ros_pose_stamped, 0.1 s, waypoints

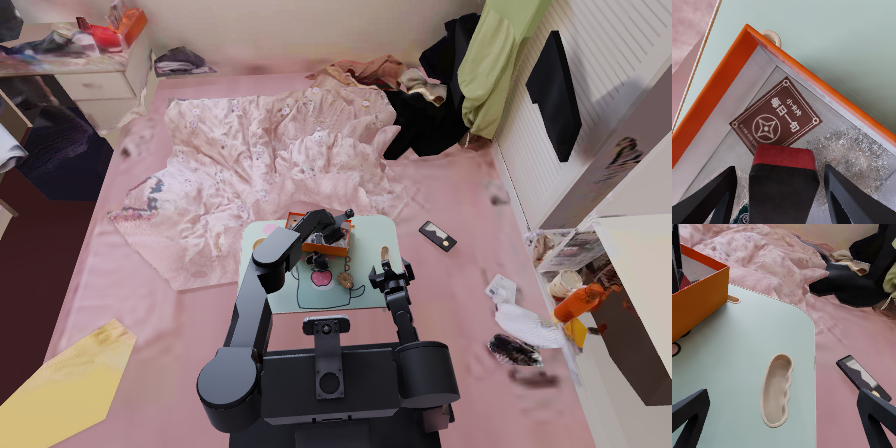R 442 -222 101, 94 1 -34, 12 -95 29, 99. L 615 -44 47, 25 -24 -94, -89 -43 -13, 55. Camera -150 -9 1304, 54 -3 -84, -7 -100 -1
right_pose: {position: {x: 0.4422, y: -0.2224, z: 0.1012}, orientation: {x: 0.807, y: 0.135, z: 0.569, w: 0.086}}
right_gripper: {position: 0.0990}
left_pose: {position: {x: 0.6151, y: -0.0445, z: 0.0465}, orientation: {x: 0.827, y: -0.533, z: 0.174, w: 0.034}}
left_gripper: {position: 0.0553}

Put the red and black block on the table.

left_pose: {position: {x: 0.6161, y: -0.0457, z: 0.0410}, orientation: {x: 0.831, y: -0.527, z: 0.173, w: 0.034}}
left_gripper: {position: 0.0557}
